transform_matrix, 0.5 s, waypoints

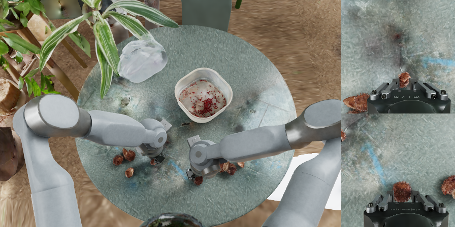R 288 -113 22, 0 0 -100, 23 -97 0, 34. L 372 46 15, -1 0 -100, -71 -71 1, 21. Camera 31 -3 1242, 40 -2 -92, -8 -100 -1
right matrix: 0.974 0.227 -0.001 0.288 0.227 -0.974 -0.004 -0.113 -0.002 0.003 -1.000 0.022; gripper: 0.034
left matrix: 0.708 -0.706 -0.007 0.372 -0.706 -0.708 -0.003 0.046 -0.003 0.007 -1.000 0.015; gripper: 0.021

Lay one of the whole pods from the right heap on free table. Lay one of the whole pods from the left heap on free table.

right matrix: 0.973 0.232 0.000 0.291 0.232 -0.973 -0.003 -0.112 0.000 0.003 -1.000 0.021; gripper: 0.000
left matrix: 0.704 -0.710 -0.001 0.374 -0.710 -0.704 -0.002 0.044 0.001 0.002 -1.000 0.015; gripper: 0.000
